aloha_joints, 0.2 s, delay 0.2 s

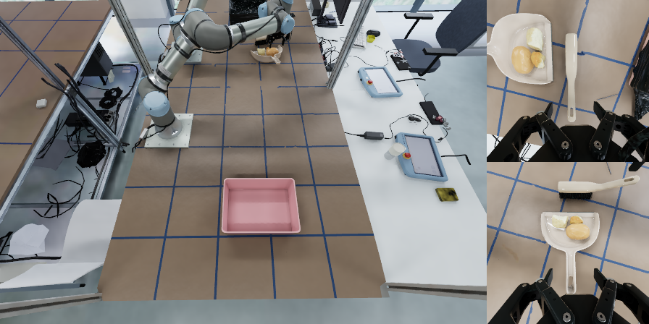R joints 120 -36 40 -96 -81 -76, 650 201 156, -4 18 -98, 96 27 1, 87. L joints -69 -124 -72 -74 90 -175, 708 509 149, -3 0 -100, -28 96 0, 88. Camera 439 -1131 998, -1 48 -88, 100 0 -1
[-1.199, -2.171, -1.262, -1.285, 1.578, -3.062, 1.00, 2.088, -0.636, 0.692, -1.680, -1.416, -1.329, 0.99]

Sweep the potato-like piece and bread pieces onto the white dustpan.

[-1.199, -2.166, -1.257, -1.292, 1.579, -3.062, 1.00, 2.089, -0.636, 0.685, -1.674, -1.416, -1.328, 1.00]
